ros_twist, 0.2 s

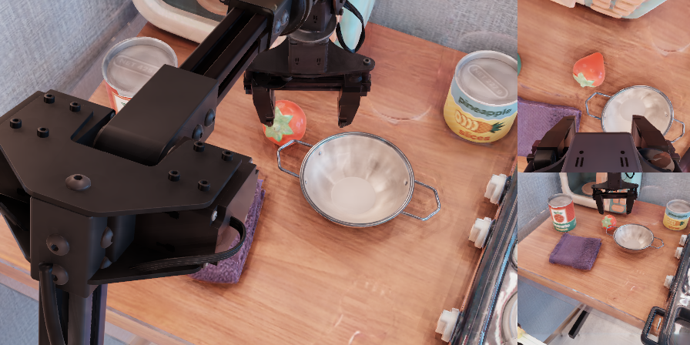R 380 23 92, 3 -1 -100, 39 -92 2, 52. Camera -3 -115 599, 50 24 -83, 43 -90 0

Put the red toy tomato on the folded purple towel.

twist: {linear: {x: 0.030, y: 0.009, z: -0.021}, angular: {x: -0.01, y: 0.02, z: 0.08}}
gripper: {position: 0.052}
